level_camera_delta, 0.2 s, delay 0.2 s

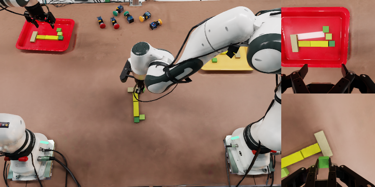R -3 970 462, 1 100 -1, 32 0 95, 27. L -552 865 807, -1 100 -2, 100 0 -7, 88. Camera 1016, -1 91 41, 100 1 0

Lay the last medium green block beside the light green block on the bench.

R522490429500472500473 L503498487501500499500
